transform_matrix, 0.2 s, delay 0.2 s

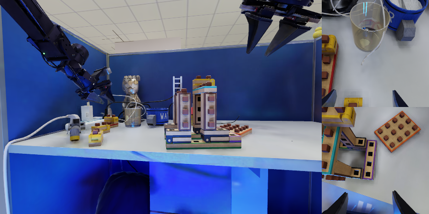R 293 -250 238, 60 17 -78, 13 -99 -11, 45. L 525 193 127, 68 -42 -61, -43 -89 14, 56. Camera -54 -23 124, 100 1 -4, 1 -100 -1
right matrix: 0.787 0.132 0.602 0.293 0.037 -0.985 0.167 -0.250 0.616 -0.109 -0.781 0.238; gripper: 0.045
left matrix: 0.599 -0.430 0.675 0.525 -0.169 -0.892 -0.418 0.193 0.782 0.136 -0.608 0.127; gripper: 0.056

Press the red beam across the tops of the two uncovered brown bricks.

right matrix: 0.658 0.194 0.728 0.262 0.117 -0.981 0.156 -0.281 0.744 -0.018 -0.668 0.218
left matrix: 0.713 -0.289 0.639 0.564 -0.165 -0.955 -0.247 0.218 0.682 0.070 -0.728 0.096; gripper: 0.057
